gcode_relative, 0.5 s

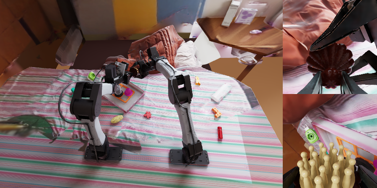R 507 94 115, 13 81 -56, -61 -38 -69, 67. L 479 118 128, 76 -52 -38, -49 -85 18, 24. Camera -160 4 842, 56 4 -83, 4 -100 -2

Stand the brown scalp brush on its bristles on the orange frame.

T1 G91 G1 X0.0 Y0.0 Z0.0 A0.0 B0.0 C0.0 S93.9
T2 G91 G1 X0.3 Y-1.0 Z-0.6 A-0.2 B0.0 C-0.3 S8.8
